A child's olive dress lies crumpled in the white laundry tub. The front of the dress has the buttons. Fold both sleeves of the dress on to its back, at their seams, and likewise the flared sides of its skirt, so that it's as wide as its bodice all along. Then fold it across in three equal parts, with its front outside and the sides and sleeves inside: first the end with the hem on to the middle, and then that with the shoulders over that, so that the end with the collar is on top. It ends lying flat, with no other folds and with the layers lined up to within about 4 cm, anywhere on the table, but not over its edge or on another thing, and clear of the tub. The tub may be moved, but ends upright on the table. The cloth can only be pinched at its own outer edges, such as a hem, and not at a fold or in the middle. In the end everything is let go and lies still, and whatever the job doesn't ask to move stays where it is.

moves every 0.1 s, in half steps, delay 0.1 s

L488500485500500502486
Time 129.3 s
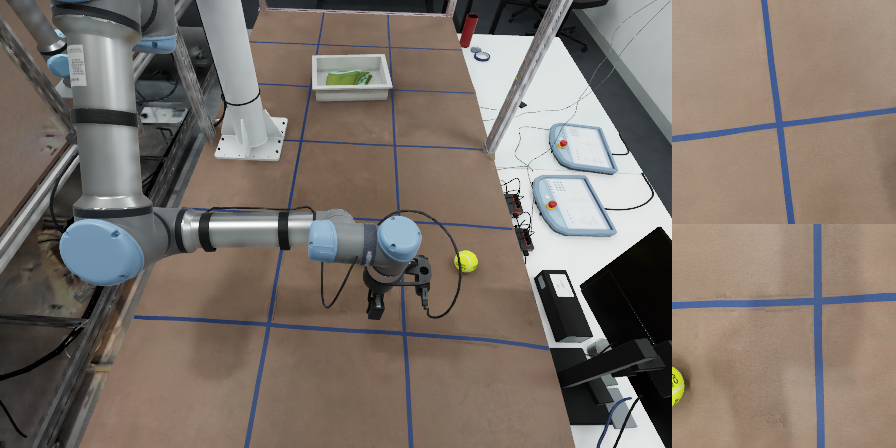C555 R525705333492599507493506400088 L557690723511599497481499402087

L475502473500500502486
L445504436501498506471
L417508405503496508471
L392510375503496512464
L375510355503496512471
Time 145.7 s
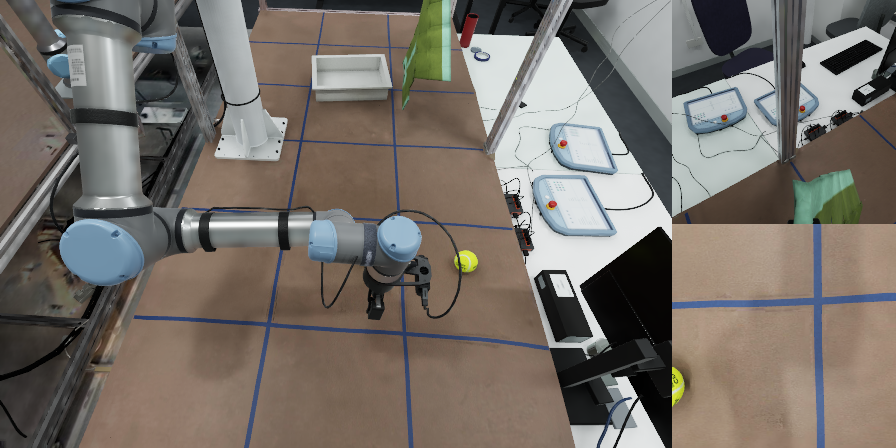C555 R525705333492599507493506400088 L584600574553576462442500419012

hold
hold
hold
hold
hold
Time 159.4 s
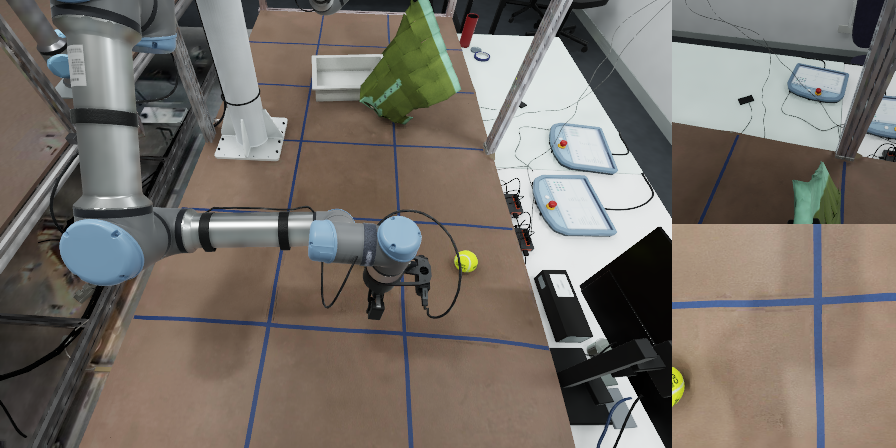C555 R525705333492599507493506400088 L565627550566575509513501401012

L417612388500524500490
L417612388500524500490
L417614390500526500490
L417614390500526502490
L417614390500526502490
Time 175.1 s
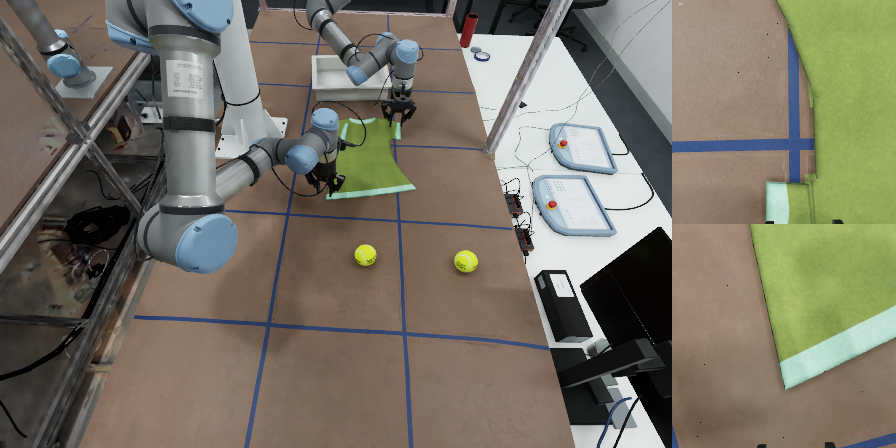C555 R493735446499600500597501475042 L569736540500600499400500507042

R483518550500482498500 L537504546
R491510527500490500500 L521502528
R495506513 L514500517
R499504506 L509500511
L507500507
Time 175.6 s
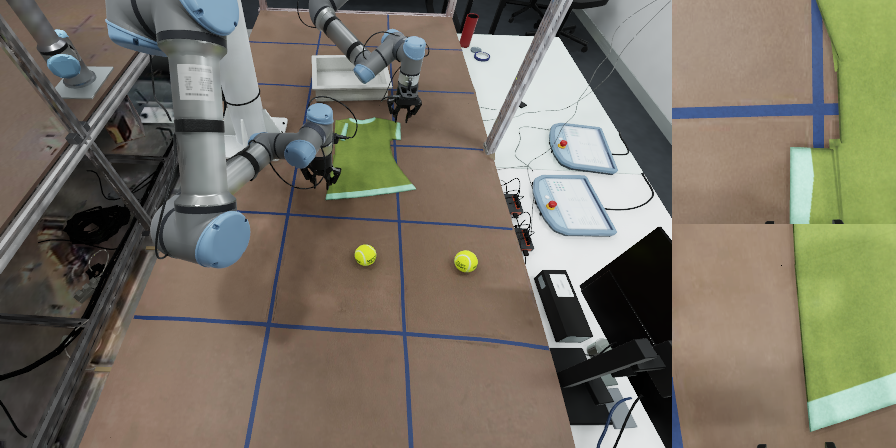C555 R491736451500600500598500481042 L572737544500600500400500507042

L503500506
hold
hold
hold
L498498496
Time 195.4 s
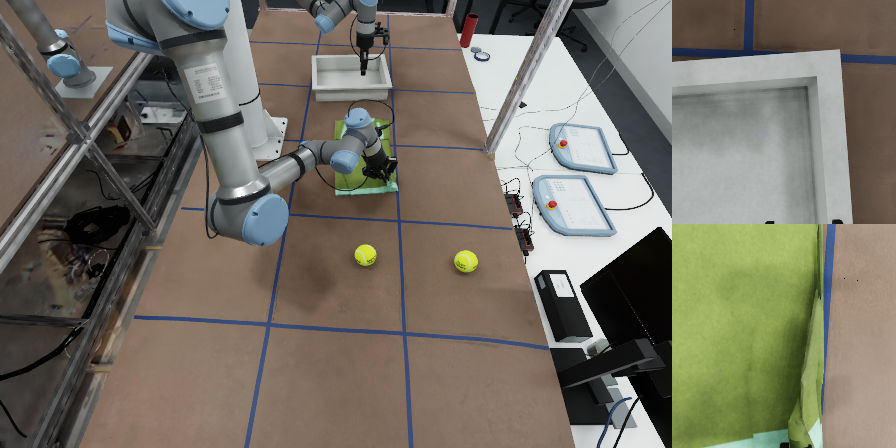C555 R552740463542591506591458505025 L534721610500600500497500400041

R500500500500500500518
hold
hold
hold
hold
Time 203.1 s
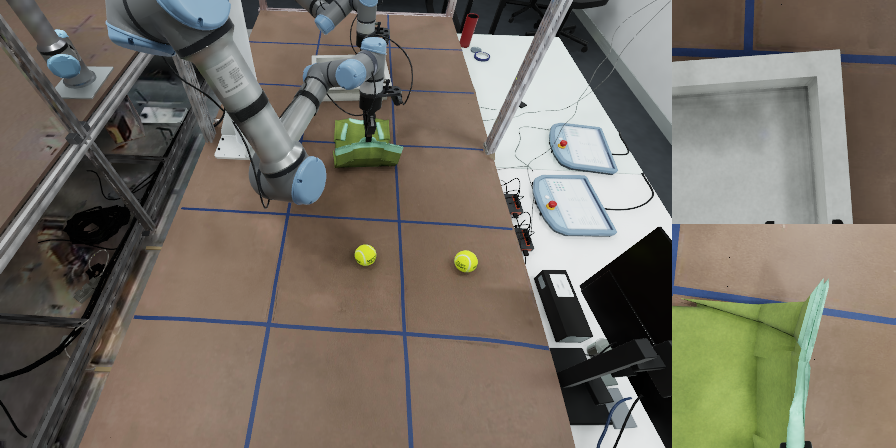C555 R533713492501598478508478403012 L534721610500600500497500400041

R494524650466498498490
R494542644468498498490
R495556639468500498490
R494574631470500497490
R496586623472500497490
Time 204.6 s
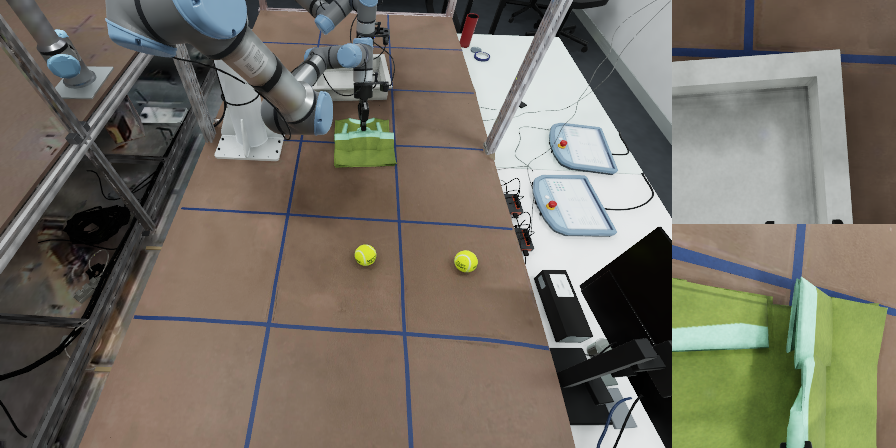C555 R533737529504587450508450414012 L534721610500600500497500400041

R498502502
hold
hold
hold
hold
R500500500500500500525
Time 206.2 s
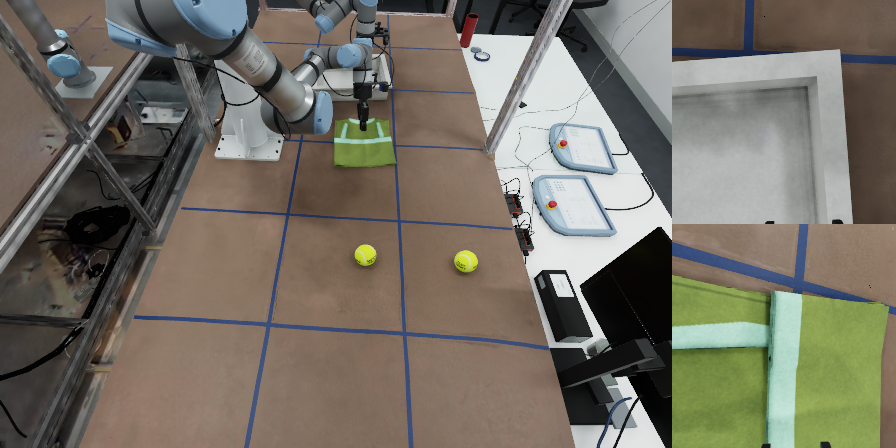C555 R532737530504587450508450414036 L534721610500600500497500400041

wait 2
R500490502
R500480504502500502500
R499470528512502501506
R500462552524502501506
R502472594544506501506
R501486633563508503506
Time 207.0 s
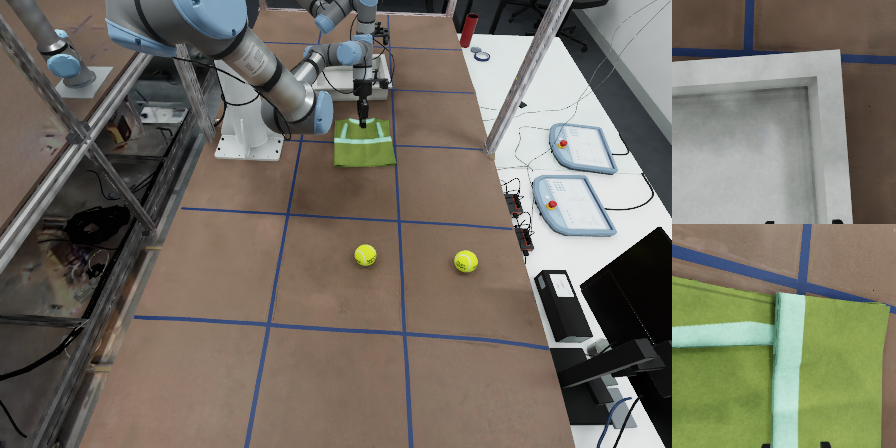C555 R532733534504590456507456411040 L534721610500600500497500400041

R501508653571510504500
R500520663577512506500
R500524641567510505500
R501524615555508504500
R500518574536506502500
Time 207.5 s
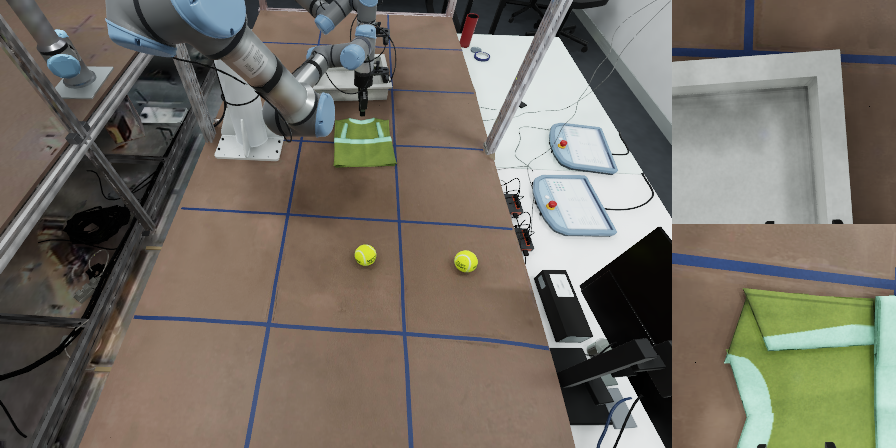C555 R532735557500600491503491400042 L534721610500600500497500400041

R501512542522504502500
R502508518510502501500
R503506506
R502506498
R502506496
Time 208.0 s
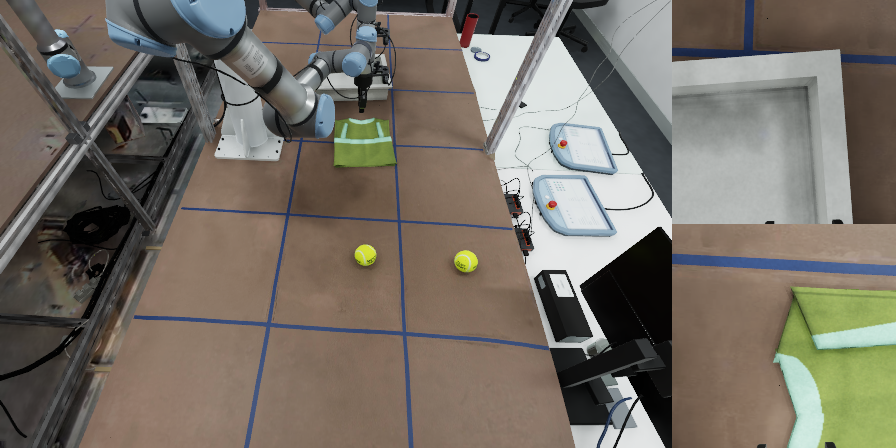C555 R532736563500600500502500400042 L534721610500600500497500400041

R502504496
R502502496
R502502496
hold
hold
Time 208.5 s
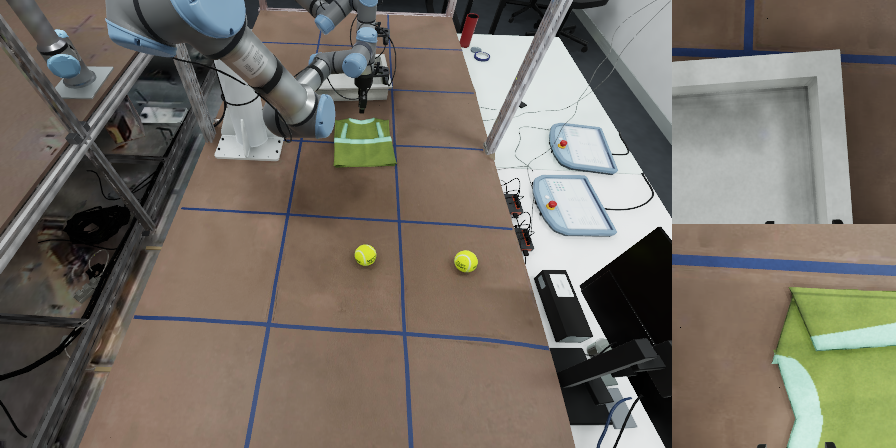C555 R532737562500600500501500400042 L534721610500600500497500400041

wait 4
R500510502
R500520500
R500542500502502500500
R500560500
R498568500502504500500
R498570498
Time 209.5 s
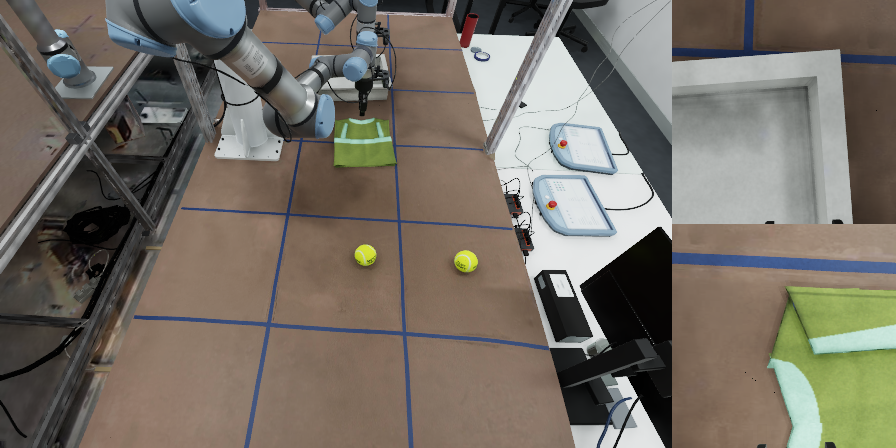C555 R533742562500600500501500400042 L534721610500600500497500400041

R496556500
R496540502
R496524504500502500460
R497512506500500500460
R499504506500500500460
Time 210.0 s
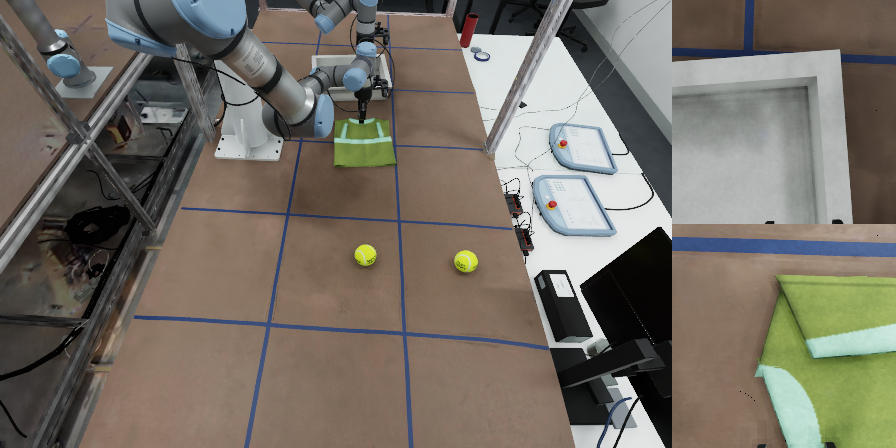C555 R532749561500600500499500400042 L534721610500600500497500400041

R499500508
R499498508502500500469
R497498508502500500484
R497498506502500500486
R497498506500500500486
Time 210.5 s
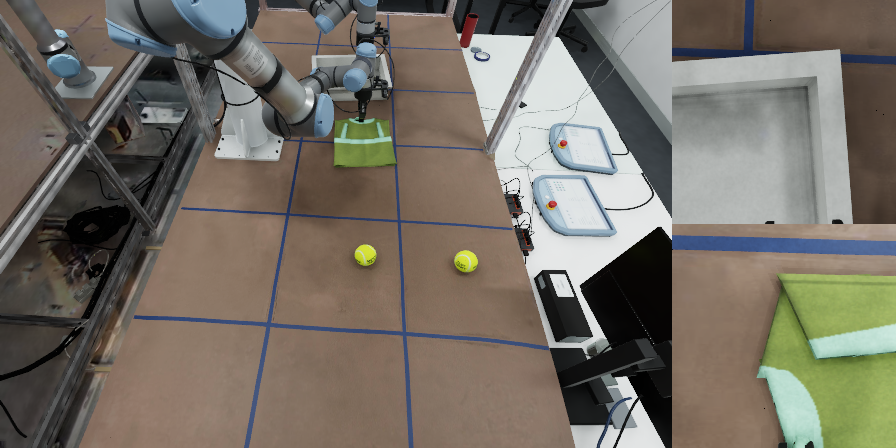C555 R532749561500600500499500400014 L534721610500600500497500400041

R498498504500500500486
hold
hold
hold
hold
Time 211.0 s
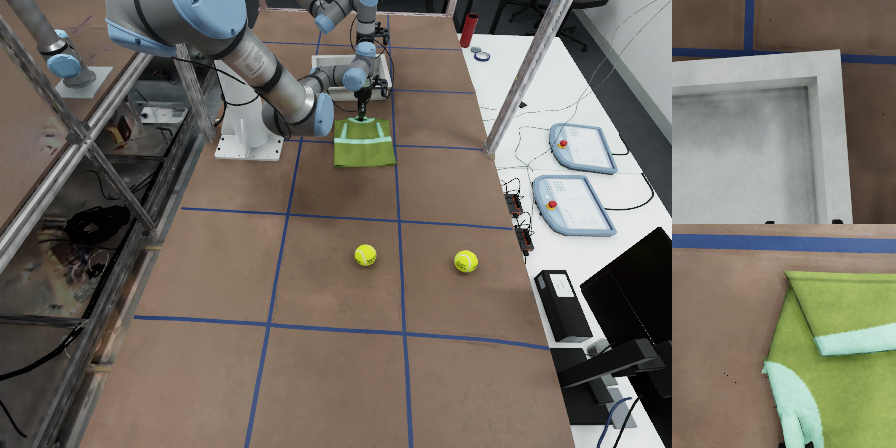C555 R532749562500600500499500400014 L534721610500600500497500400041

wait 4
R502486496
R501474494
R501442488
R502414478
R502392464504500500490
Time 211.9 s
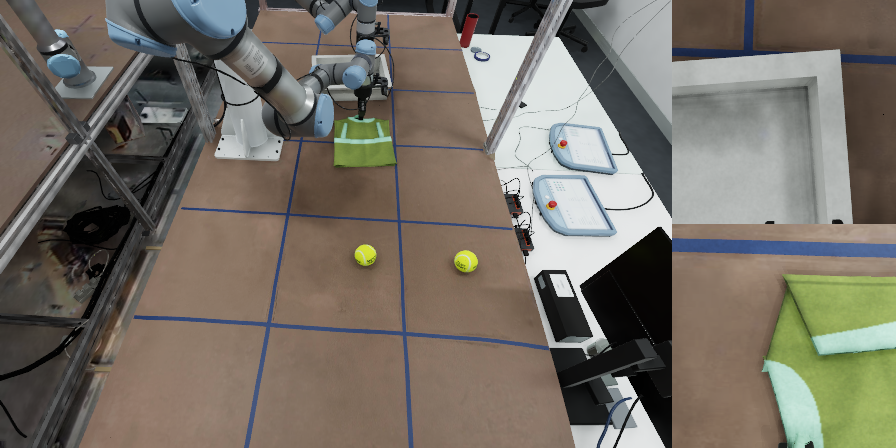C555 R532745561500600500499500400014 L534721610500600500497500400041

R502376449
R500372432508500501490
R501374417512500501490
R501386399516500500490
R499398385520500500490
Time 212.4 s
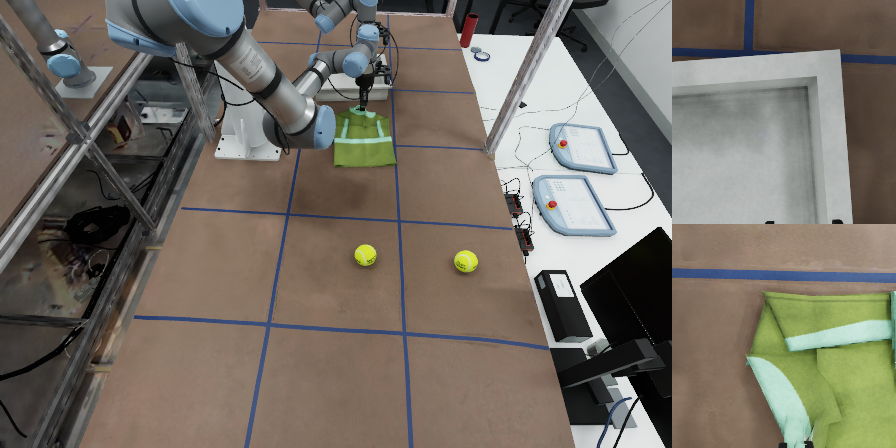C555 R533725551500600505499505400014 L534721610500600500497500400041

R500416371526500499490
R499430361530500501490
R500452355538500500490
R500468351544500499490
R499490349550500500490
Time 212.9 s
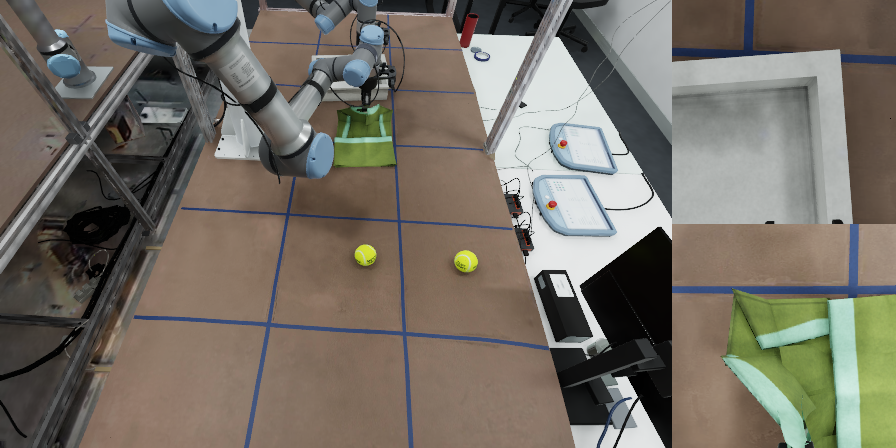C555 R533716533500598519499519402014 L534721610500600500497500400041

R499506349554500500490
R498526351558500500490
R496542356560500499490
R497562362558498500490
R495580368556498500490
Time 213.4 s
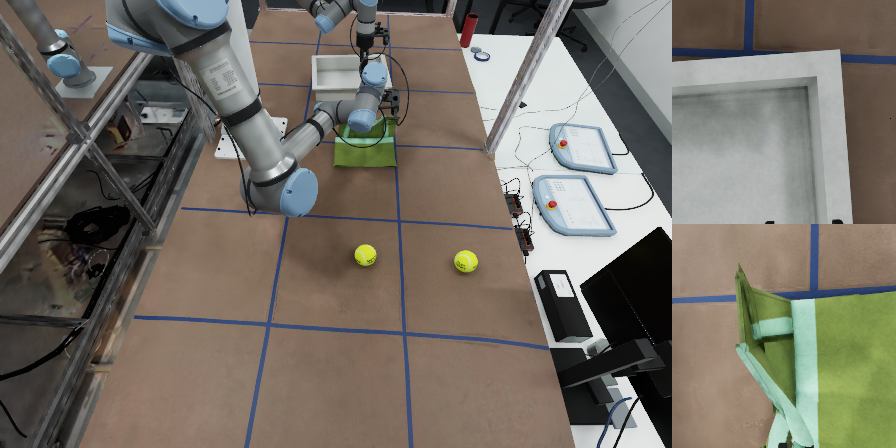C555 R533720512500588547499547412014 L534721610500600500497500400041

R495592380548498501490
R496600390540500500490
R494588410528500501490
R496576430518500500490
R497552452510500501490
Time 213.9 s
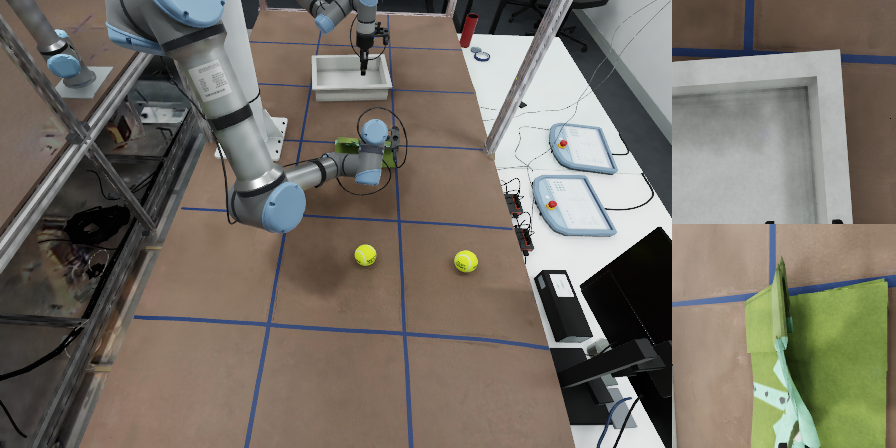C555 R533733497500576565500565424014 L534721610500600500497500400041

R497532470506500499490
R498518482
R499508490
R499504494
R500502496
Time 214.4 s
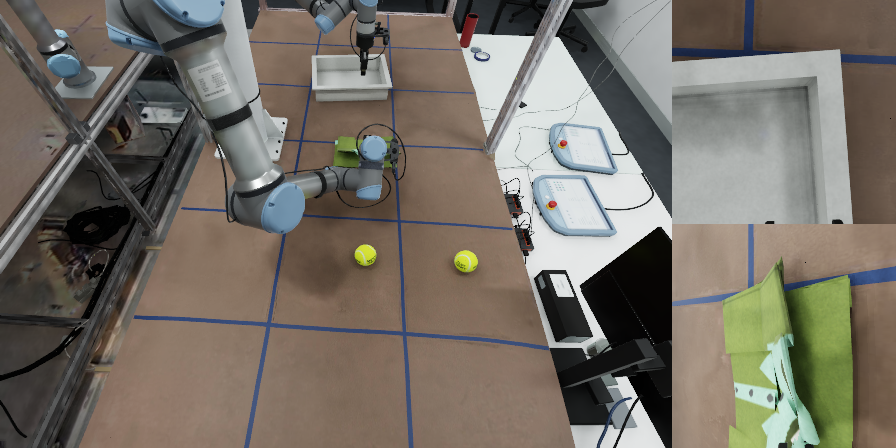C555 R533737493500574567500567426014 L534721610500600500497500400041

hold
hold
hold
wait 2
R500500502500500500523
R500500502500500500523
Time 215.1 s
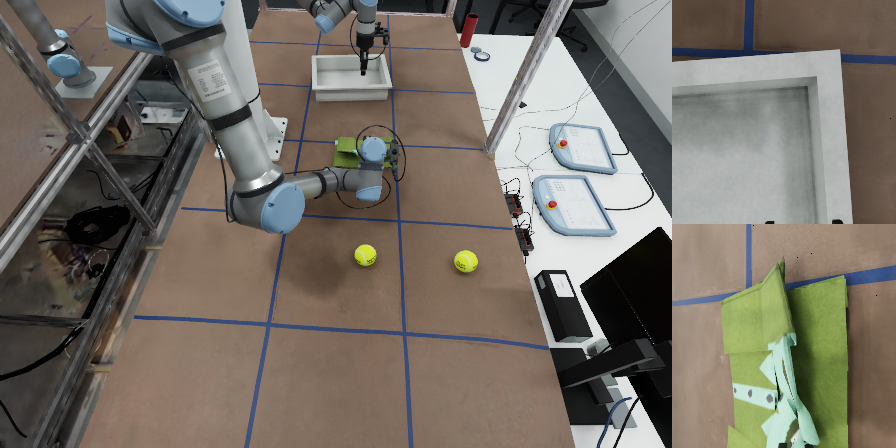C555 R533737493500574567500567426014 L534721610500600500497500400041

R500500502500500500523
R500500502500500500523
R500500502500500500517
hold
hold
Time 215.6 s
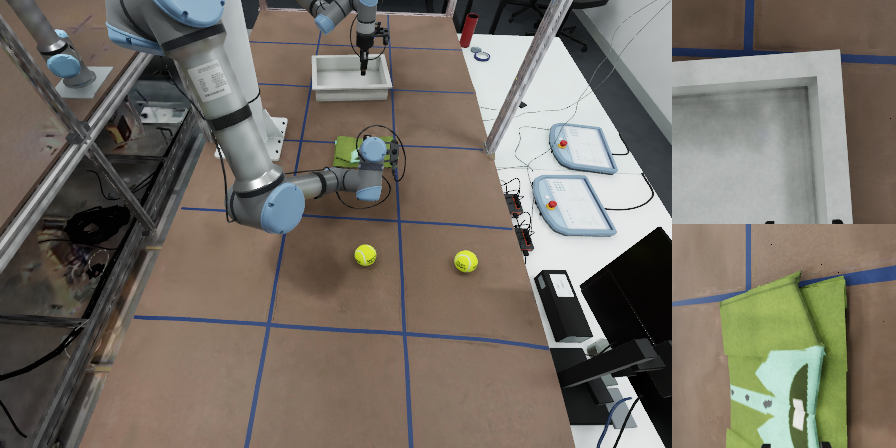C555 R533737493500574567500567426037 L534721610500600500497500400041

hold
hold
hold
hold
hold
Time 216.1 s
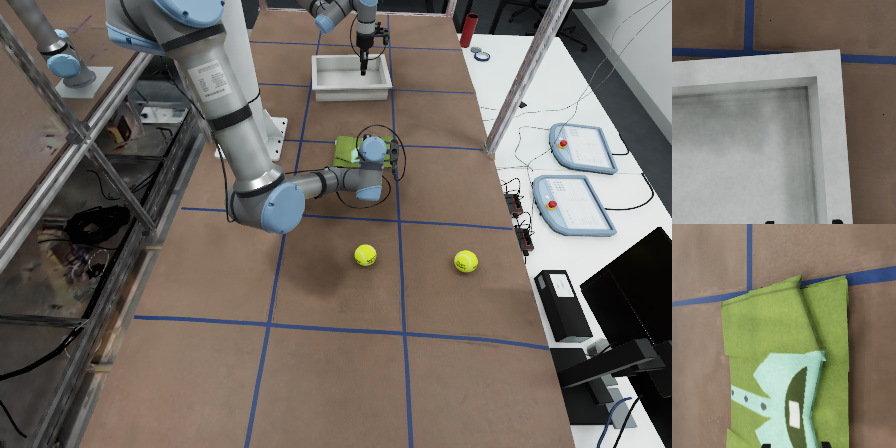C555 R533737493500574567500567426037 L534721610500600500497500400041

hold
R499488494
R499474488
R493446477490500501500
R490422463482500500500
R477406456462500500500
R466396451444500500500
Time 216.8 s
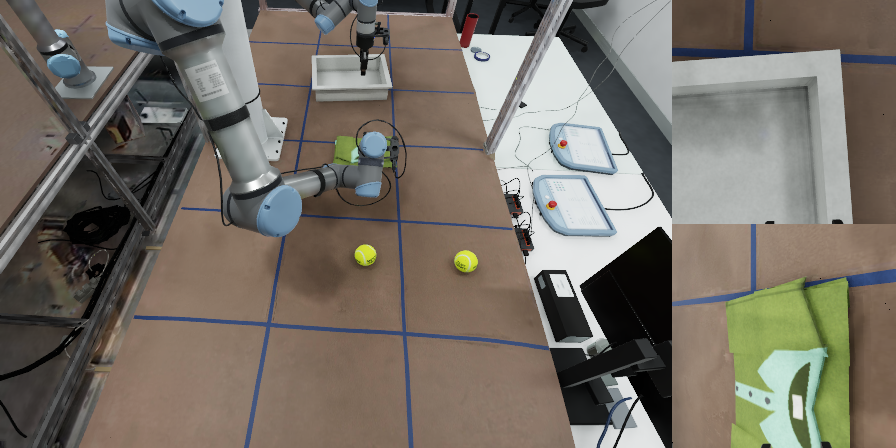C555 R532729490500579561500561421037 L534721610500600500497500400041

R454392451426500500500
R446390448414500502500
R442392446410500502500
R436392445406498502500
R440402448414498502500
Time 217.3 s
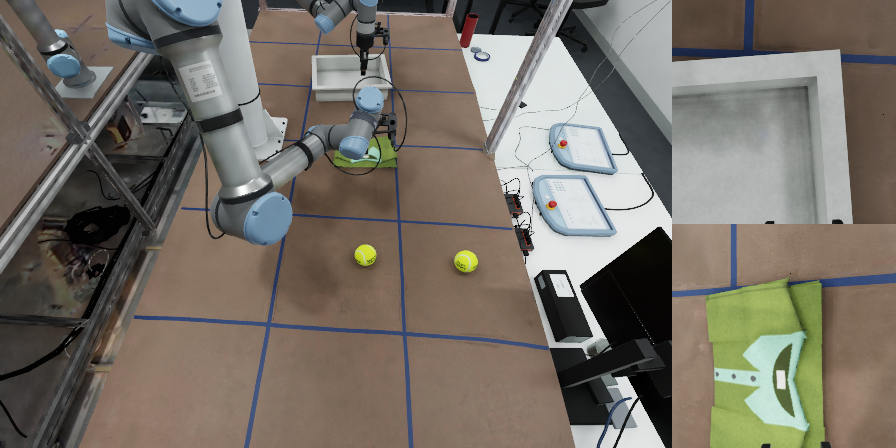C555 R527717485500595532499532405037 L534721610500600500497500400041

R445412454426498502500
R458432462444498502500
R471454473464498502500
R482474484480498500500
R491486493492498501500
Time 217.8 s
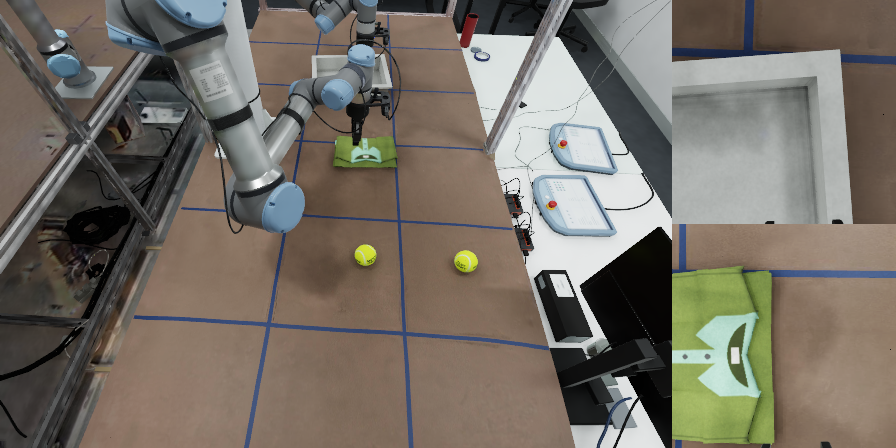C555 R521707480499600501499501400037 L534721610500600500497500400041

R496492496
R498496500
hold
hold
hold
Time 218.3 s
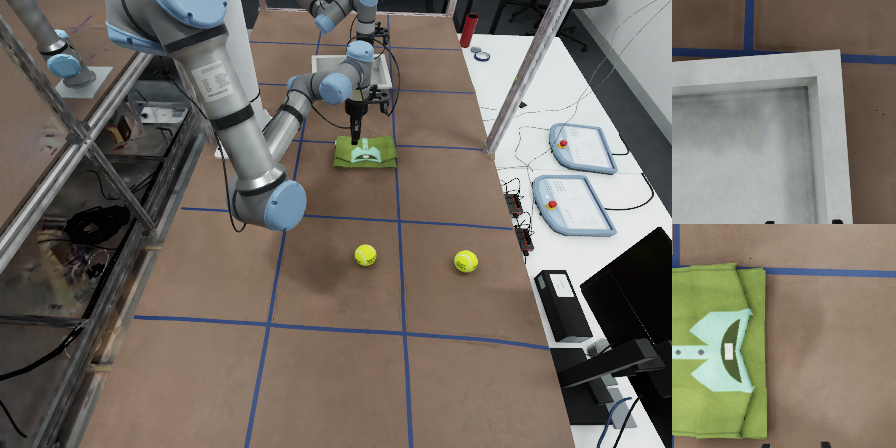C555 R520706480499600500500500400037 L534721610500600500497500400041

hold
hold
hold
hold
hold
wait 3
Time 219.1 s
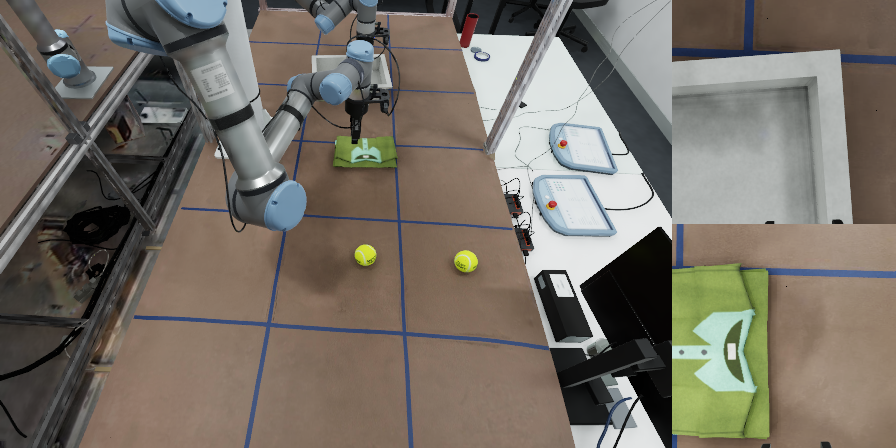C555 R520706480499600501500501400037 L534721610500600500497500400041

hold
hold
hold
hold
hold
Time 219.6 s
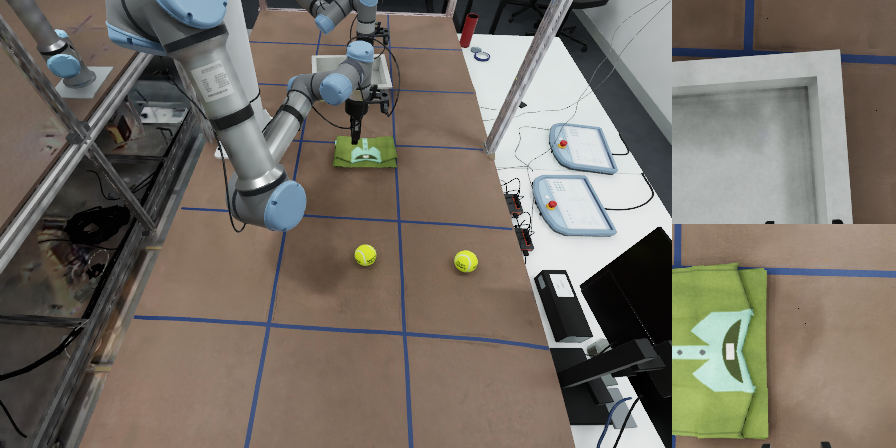C555 R520706479499600501500501400037 L534721610500600500497500400041

hold
hold
hold
hold
hold
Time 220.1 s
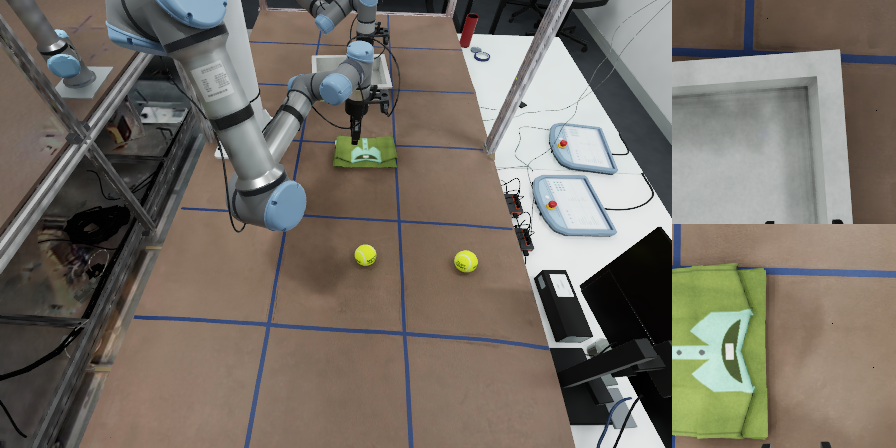C555 R520706479499600500500500400037 L534721610500600500497500400041

done
